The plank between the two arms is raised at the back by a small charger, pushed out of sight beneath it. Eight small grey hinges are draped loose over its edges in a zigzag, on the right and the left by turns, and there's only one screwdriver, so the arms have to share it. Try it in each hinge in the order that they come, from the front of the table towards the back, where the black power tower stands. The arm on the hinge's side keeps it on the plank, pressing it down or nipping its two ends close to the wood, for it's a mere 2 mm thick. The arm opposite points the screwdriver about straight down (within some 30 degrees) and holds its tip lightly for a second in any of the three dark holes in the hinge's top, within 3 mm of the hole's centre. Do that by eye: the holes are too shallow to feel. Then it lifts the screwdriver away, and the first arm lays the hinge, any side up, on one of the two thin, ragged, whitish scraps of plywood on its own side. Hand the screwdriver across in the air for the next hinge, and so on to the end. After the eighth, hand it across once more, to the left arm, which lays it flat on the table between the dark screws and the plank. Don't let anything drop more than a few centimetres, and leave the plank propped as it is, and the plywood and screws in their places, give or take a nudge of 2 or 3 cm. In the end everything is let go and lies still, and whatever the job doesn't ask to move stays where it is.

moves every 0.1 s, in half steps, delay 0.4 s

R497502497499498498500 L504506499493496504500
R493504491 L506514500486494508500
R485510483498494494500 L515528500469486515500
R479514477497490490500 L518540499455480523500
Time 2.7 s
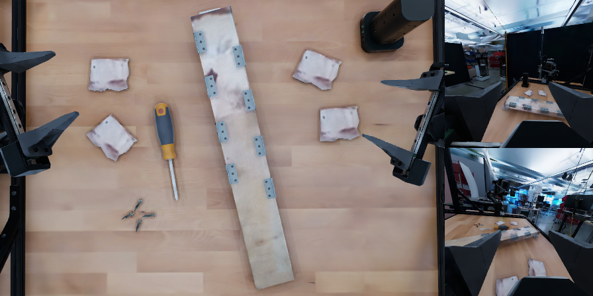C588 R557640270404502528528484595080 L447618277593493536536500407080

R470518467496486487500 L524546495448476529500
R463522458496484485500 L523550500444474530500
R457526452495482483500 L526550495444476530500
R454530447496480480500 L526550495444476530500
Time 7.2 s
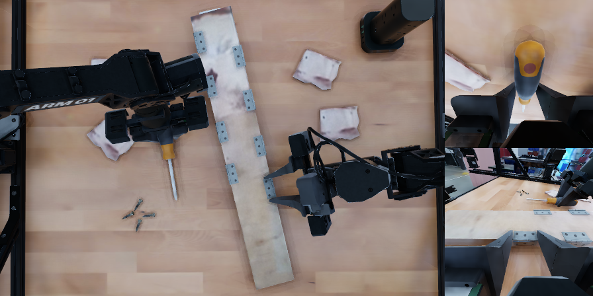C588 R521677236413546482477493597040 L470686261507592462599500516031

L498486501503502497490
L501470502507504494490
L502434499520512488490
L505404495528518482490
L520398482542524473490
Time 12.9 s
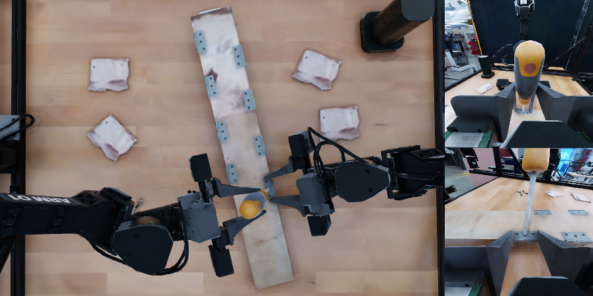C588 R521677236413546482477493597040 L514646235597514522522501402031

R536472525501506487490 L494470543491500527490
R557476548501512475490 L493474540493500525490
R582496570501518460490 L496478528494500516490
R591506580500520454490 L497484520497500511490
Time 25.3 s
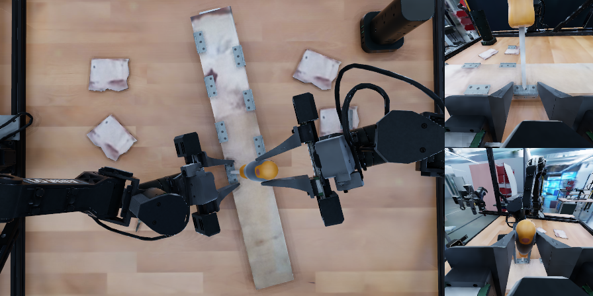C588 R513636246404518477477501597031 L505676245586545523522507403040

R502498499
R502502499
R500502500
R500502500
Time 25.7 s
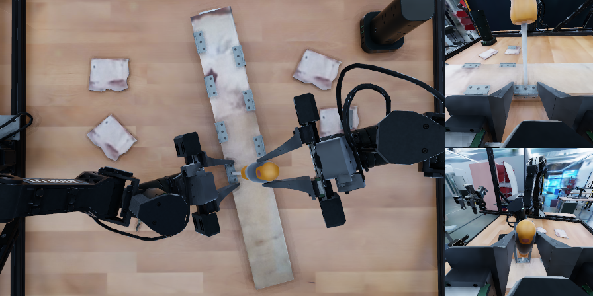C588 R513635246405519477477501597031 L505676245586545523522507403040

R498502501
hold
hold
hold
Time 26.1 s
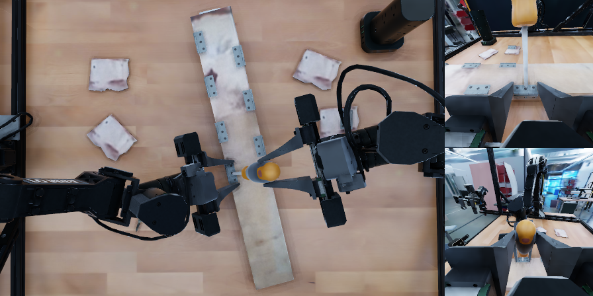C588 R514636246404518477477501597031 L505676245586545523522507403040

hold
hold
hold
hold
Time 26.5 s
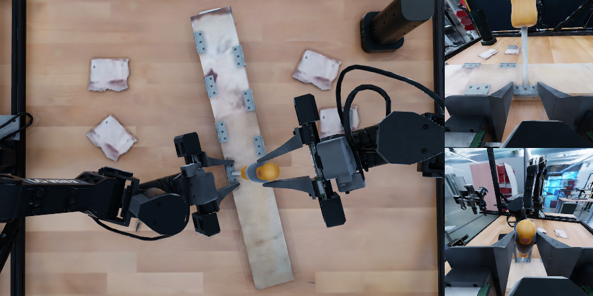C588 R513636246404518477477501597031 L505676245586545523522507403040

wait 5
R502490499
R504480499
R501458504501500496490
R501440510503500495490
R492446523504500484490 L494488500
R483458534506500476490 L489474499
R479466537507500473490 L457470508499510511490
R481474535507500475490 L426472519499520519490
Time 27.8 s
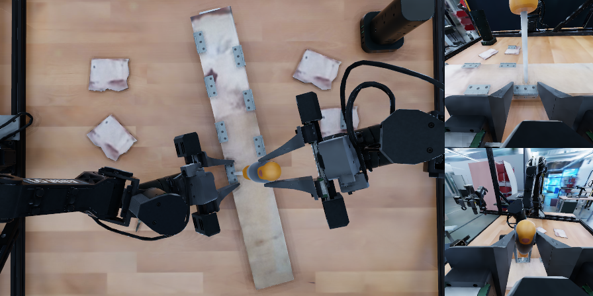C588 R514632247405521477477502597031 L505676245586545523522507403040

R488480522506500484490 L401488530500530529490
R492486515504500491490 L387500534504534534490
R495490505 L382506538502536535490
R499490502 L382506538502538535490
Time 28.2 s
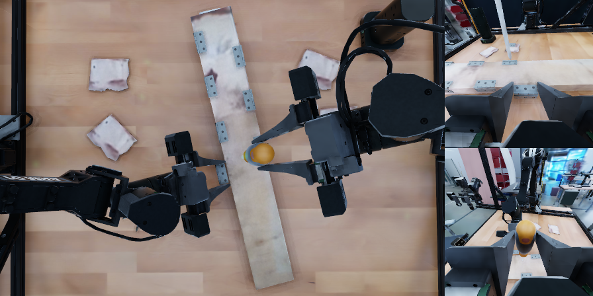C588 R510624253410538479478502597031 L498673246584552518517507402040

R500492500 L382506540502538535490
R500494500 L380506538502538537490
R500494500 L384508537504536534490
R499492498 L388510538504534534490
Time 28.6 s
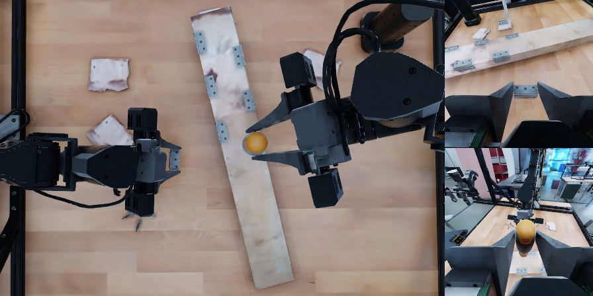C588 R509623256413544480478501598031 L475674253570571500491509401040

R500496500 L423528528502524522490
L454544521503512510490
L483540513
L498528507
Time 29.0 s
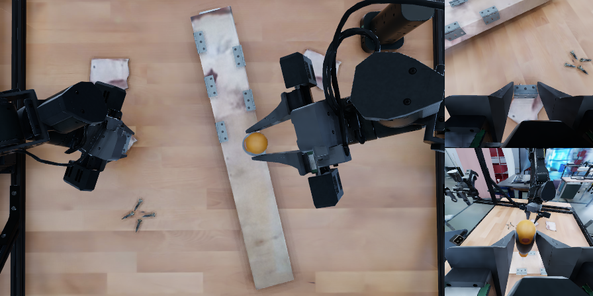C588 R509623256413544480478501598031 L450676260547587484464502407040

L505510505
L505502505
L504498505
L504498505
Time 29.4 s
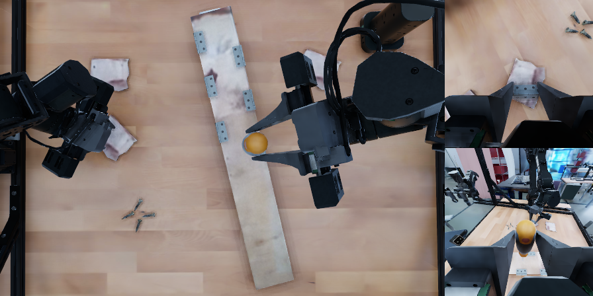C588 R509622256412544480478501598031 L441684263538591481456500410040

L504496505
L504496505
L505496505
L505496505
L503498503
L503498503
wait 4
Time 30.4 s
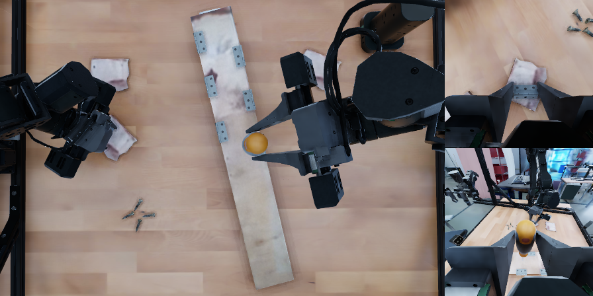C588 R509622256412544480478501598031 L441685263539590481456500410040

hold
L500500500500502500525
L500500500500500500525
L500500500500500500519
L499500498500500500505
hold
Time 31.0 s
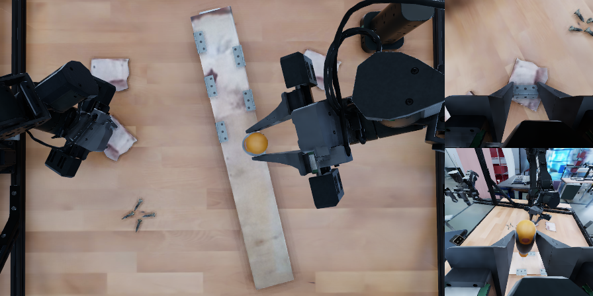C588 R509622256412544480478501598031 L442685264539590482456501410042

hold
hold
L500484500
L498468501
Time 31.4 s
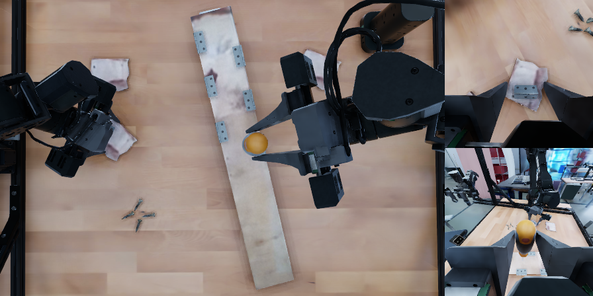C588 R509622256412544480478501598031 L442685263539590482456501410063

L524436497497492490500
L543414490496484480500
L577402484495474466500
L595404481493468460500
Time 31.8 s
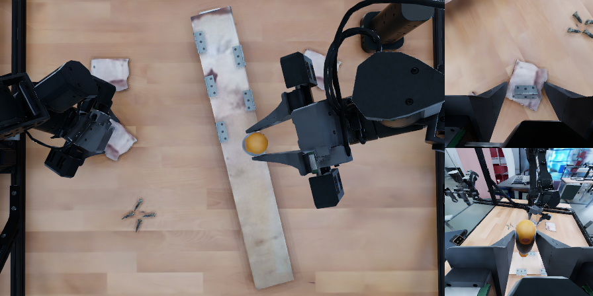C588 R509622256412544480478501598031 L442683264539590482456501410063

L605406481492464457500
L603406481494462456500
L603404483494462456500
L603404483494464456500
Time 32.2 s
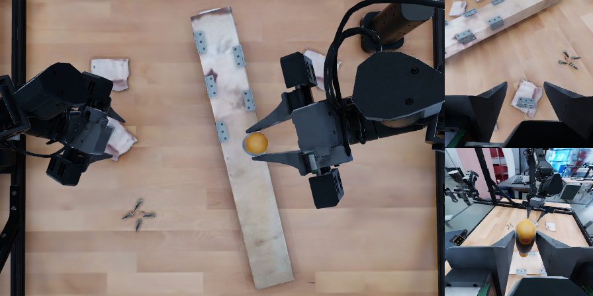C588 R509622256412544480478501598031 L452667261554583485468504405063

L602406486494464456500
L601406482494464456500
L604422493494470464500
L606442501495478474500
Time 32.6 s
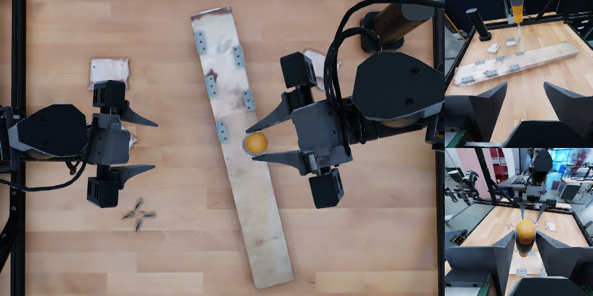C588 R509622256412544480478501598031 L473649257578562500495506400063

L599470511499490488500
L590488516
L565498517
L546498510
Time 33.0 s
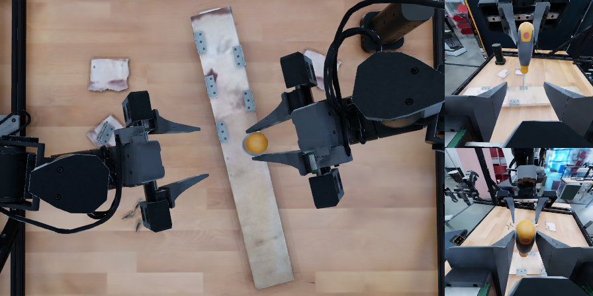C588 R509622256412544480478501598031 L494633255590540517518501402063

L522500504
L507500502
L502498499
hold
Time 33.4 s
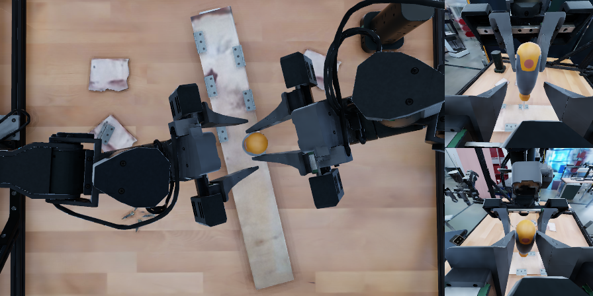C588 R509622256412544480478501598031 L510631257591538519521500402063

hold
hold
hold
L499500498500500500460
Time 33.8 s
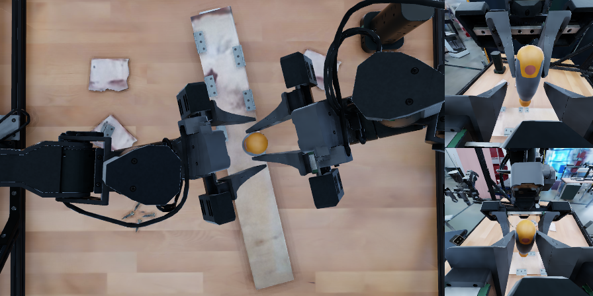C588 R509622256412544480478501598031 L512631258591538520521500402063

L498500499500500500460
L498500501500500500467
L499500498500500500485
L498500501500500500488
L499500498499500498488
